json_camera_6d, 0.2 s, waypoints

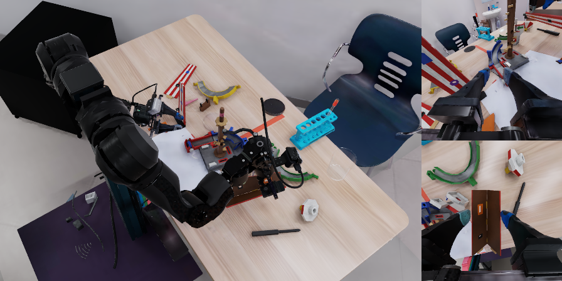R 168 118 1105, 25 46 85, 26 81 -52, 61. L -96 -58 1256, 97 20 11, -14 91 -40, 26. Camera 1094, 1 -57 -82
{"right": {"position": [0.168, 0.118, 1.105], "rotation": [0.932, -0.354, -0.084, 0.262, 0.812, -0.521], "gripper": 0.061}, "left": {"position": [-0.096, -0.058, 1.256], "rotation": [0.180, -0.369, -0.912, -0.140, 0.908, -0.395], "gripper": 0.026}}

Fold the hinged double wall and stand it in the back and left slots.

{"right": {"position": [0.170, 0.077, 1.096], "rotation": [0.865, -0.481, -0.142, 0.367, 0.800, -0.475], "gripper": 0.020}, "left": {"position": [-0.096, -0.058, 1.256], "rotation": [0.180, -0.370, -0.911, -0.141, 0.907, -0.397], "gripper": 0.027}}
